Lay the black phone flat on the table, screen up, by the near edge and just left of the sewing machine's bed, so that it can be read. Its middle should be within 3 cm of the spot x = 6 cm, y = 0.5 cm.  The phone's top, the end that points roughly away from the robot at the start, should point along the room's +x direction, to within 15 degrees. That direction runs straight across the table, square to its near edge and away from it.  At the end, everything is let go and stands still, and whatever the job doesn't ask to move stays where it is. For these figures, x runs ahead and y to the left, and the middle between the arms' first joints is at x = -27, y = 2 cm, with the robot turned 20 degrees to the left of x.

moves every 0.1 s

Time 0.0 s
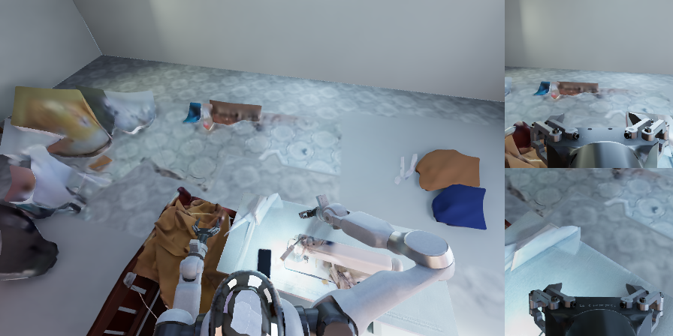C552 R565782398482584551594501533102e621670300 L428781392513528595599494489102e420773229

R486504498499502500500
R472509497498504499500
R473507496
R473508495498501500500
R471510494498503500500
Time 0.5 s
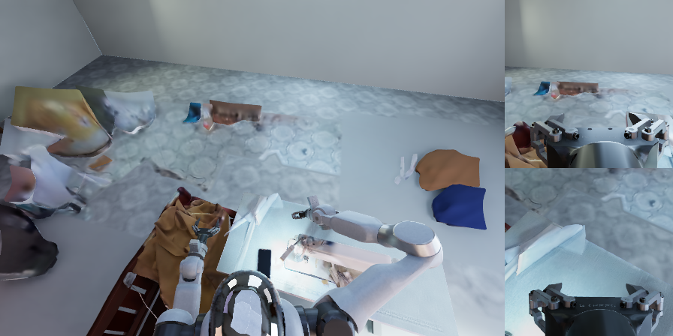C552 R557785397485586550596501527102e617669307 L428781392513528595599494489102e420773229

R463511492498502499500
R464513490498503499500
R463513489497503499500
R464514488497503500500
R466513488498503500500
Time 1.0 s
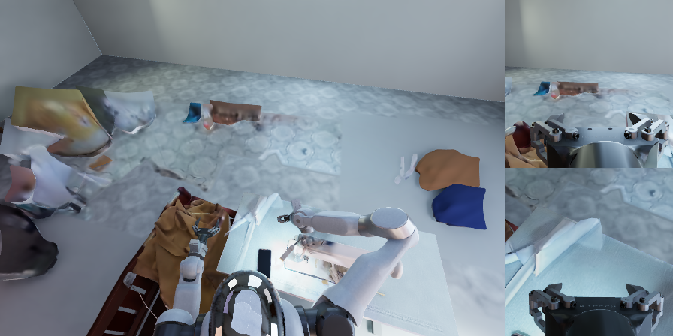C552 R539790394489588547598501520102e606670321 L428781392513528595599494489102e420773229

R468515484497503499500
R467515483498502499500
R468515482498503500500
R470516478497503500500
R471515479497503499500
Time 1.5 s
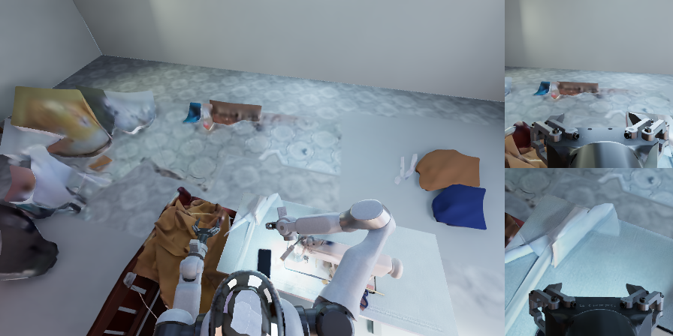C552 R523799385494590544599500512102e594675333 L428781392513528595599494489102e420773229

R474516476497503499500
R475517474498503500500
R477517473497503500500
R479517470497503499500
R482516470498503499500
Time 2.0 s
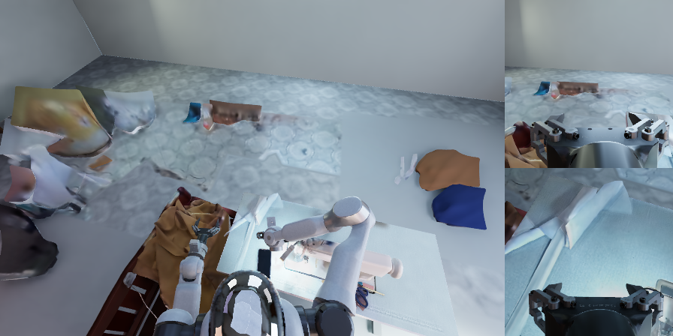C552 R512806373499591541600499505102e583682340 L428781392513528595599494489102e420773229

R483518467497503500500
R487517467497504500500
R489517466497504499500
R490516466497503499500
R492515466497503500500
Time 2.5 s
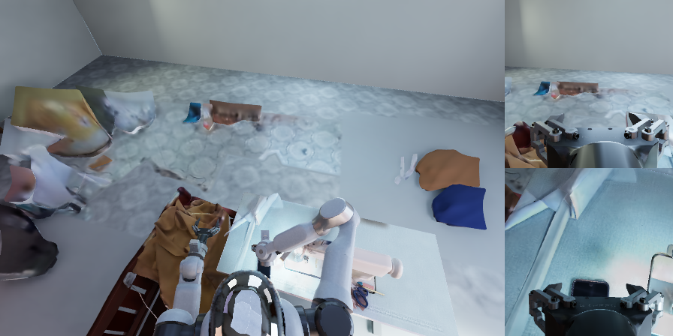C552 R506815358503593537600498498102e574691344 L428781392513528595599494489102e420773229

R495514468497503500500
R496512472498502500500
R497510478498502500500
R499508481
R500506485499501499500
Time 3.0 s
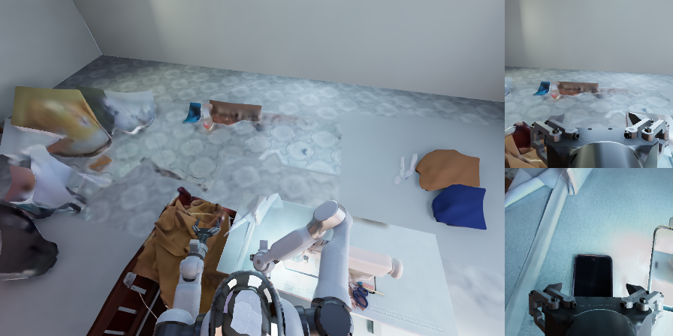C552 R505820347504594534600498493102e571697345 L428781392513528595599494489102e420773229

R500505487
R499504490499501500500
R500504492
R500503493
R500503492499501500500
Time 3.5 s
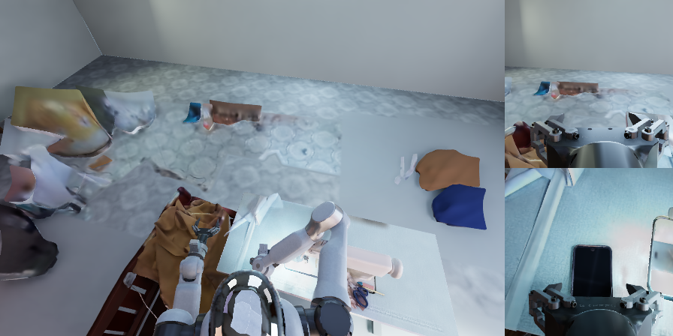C552 R505821343505594533600498492102e569700346 L428781392513528595599494489102e420773229

R500503492
R500502494
R499501496
hold
hold
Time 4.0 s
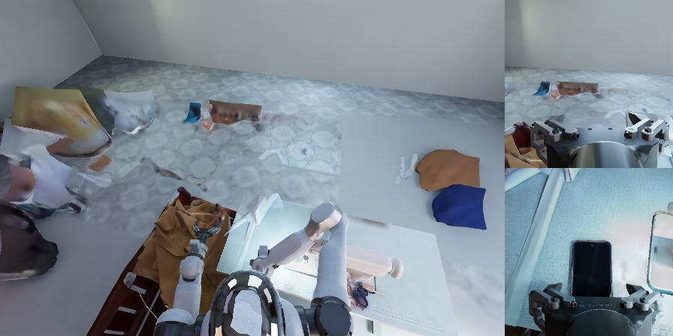C552 R504822341505595532600498491102e568701346 L428781392513528595599494489102e420773229

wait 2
R500507501
R500513503
R500513504
R500510502
R499509501500499500500
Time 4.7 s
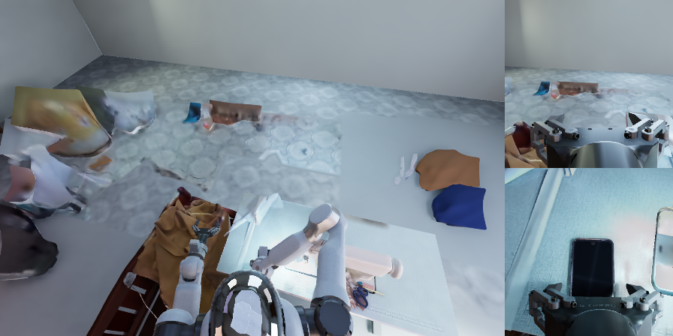C552 R504827341505595532600498491102e568704346 L428781392513528595599494489102e420773229

R500508501
R500507502
R500505501
R500505501
R499506501
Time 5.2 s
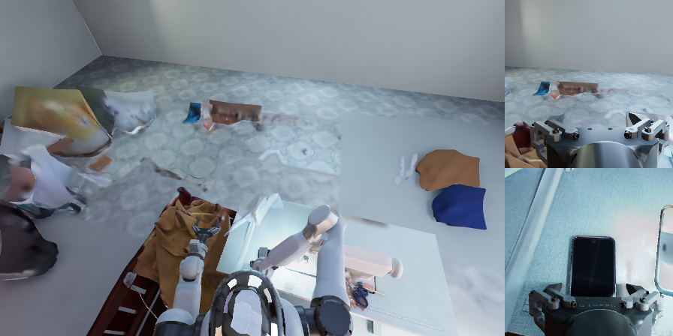C552 R504830341505595532600497492102e567706345 L428781392513528595599494489102e420773229

R500506501
R500504500
hold
hold
hold
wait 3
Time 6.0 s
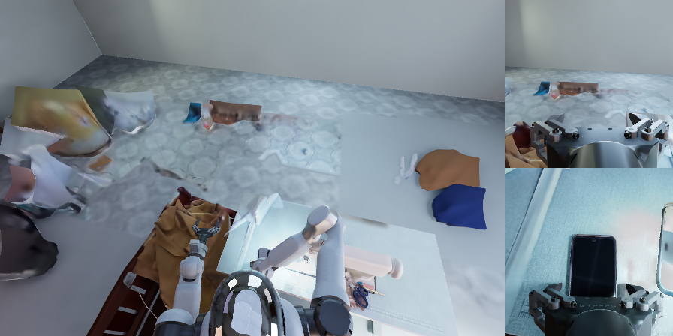C552 R505831341505595532600497492102e567707345 L428781392513528595599494489102e420773229

R500500501500500500460
R500501501500500500460
R500500501500500500470
R501500500500500499484
R501498500500500499484
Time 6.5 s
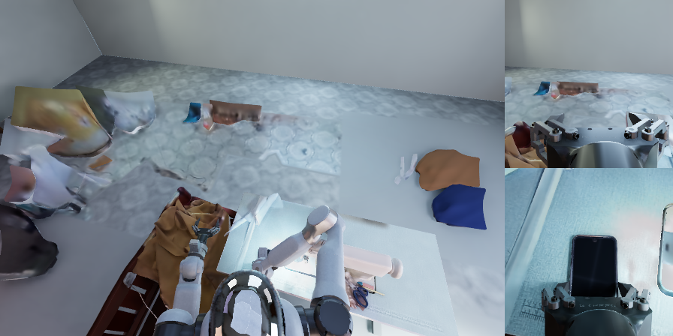C552 R504831342505595532600497492079e567706345 L428781392513528595599494489102e420773229

R501496500500500500484
R502487499
R504478499
R501484500
R499493500
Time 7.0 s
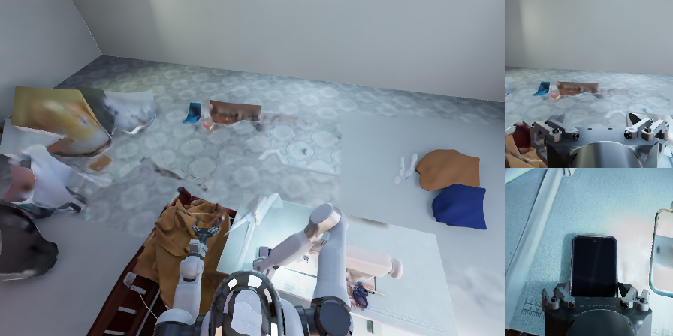C552 R505826341505595532600497492079e568703345 L428781392513528595599494489102e420773229

R499498500
hold
hold
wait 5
R509497494500507499490
R516495489500512499490
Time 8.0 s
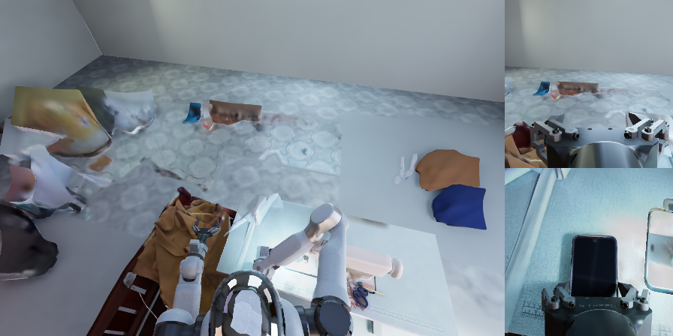C552 R507825341507594533599497488079e569703345 L428781392513528595599494489102e420773229

R510498489499507499490
R509504492499506499490
R510507495500508500490
R512509495499508499490
R507506497499504499490
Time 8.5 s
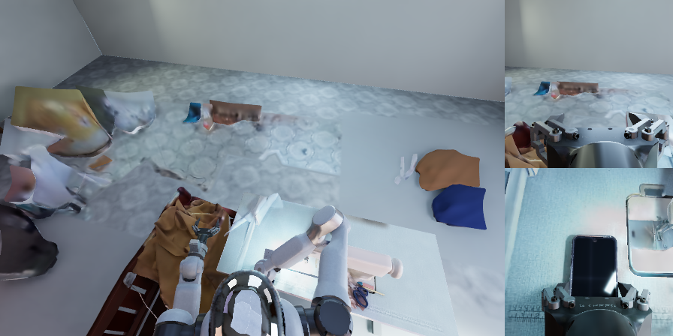C552 R513826337513595530596495473079e571706344 L428781392513528595599494489102e420773229

R503506499e505508497
R502507500e505509497
R503508498
R502507499
R502505500
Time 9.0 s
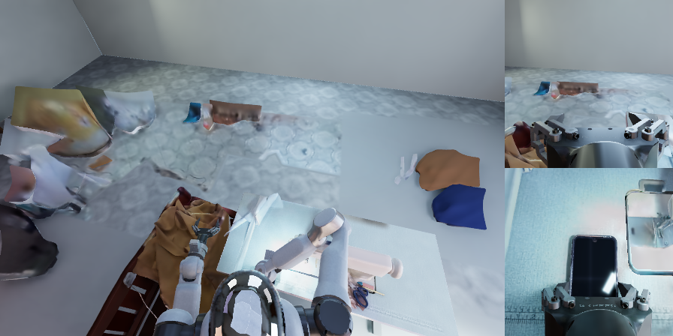C552 R513829336513595530596495473079e572709343 L428781392513528595599494489102e420773229

R502506500
R501507500
R501507499
R500504500
hold
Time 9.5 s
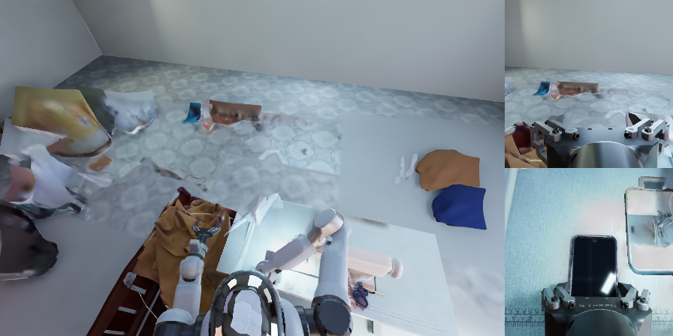C552 R514831336514595530596495472079e572710343 L428781392513528595599494489102e420773229

hold
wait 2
R499501500501500500524
R500502499500500500524
R500501498500500500519
R501499500500500500506
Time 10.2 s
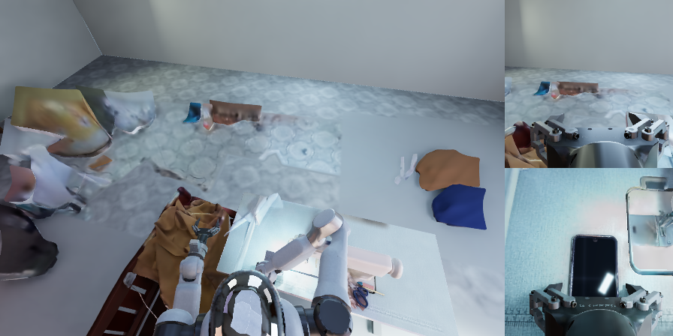C552 R514831337513594530596495473102e572710343 L428781392513528595599494489102e420773229

R500489499
R498480498
R493469498
R490463497
R487466497
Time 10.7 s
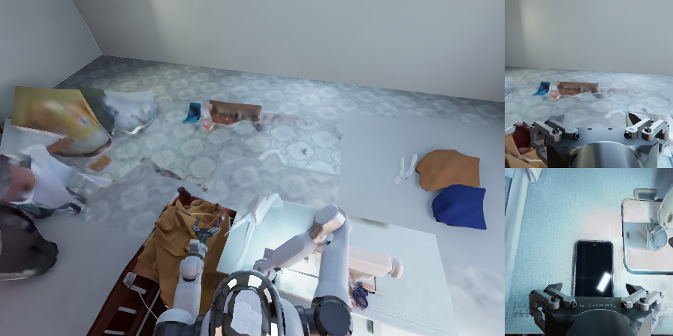C552 R512819335514594530596495472102e572704344 L428781392513528595599494489102e420773229

R485472497
R491485498
R495494500
hold
hold
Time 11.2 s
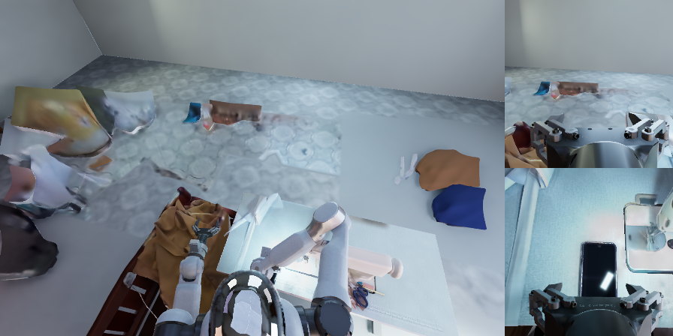C552 R509814335513594530596495473102e570700345 L428781392513528595599494489102e420773229

hold
hold
hold
hold
hold
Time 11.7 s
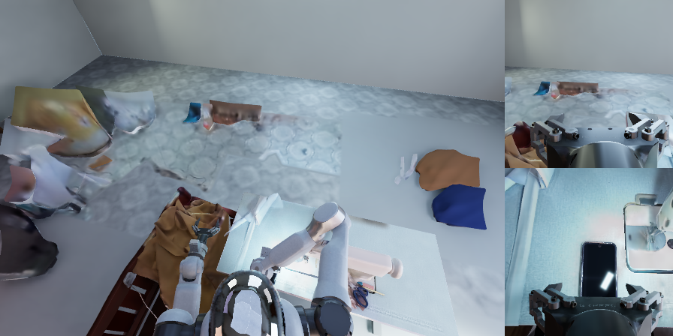C552 R509814335513594530596495473102e570700345 L428781392513528595599494489102e420773229

hold
hold
hold
hold
hold
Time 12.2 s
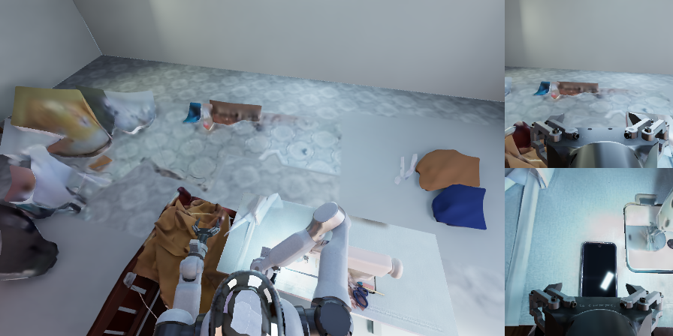C552 R509814335513594530596495473102e570700345 L428781392513528595599494489102e420773229

done
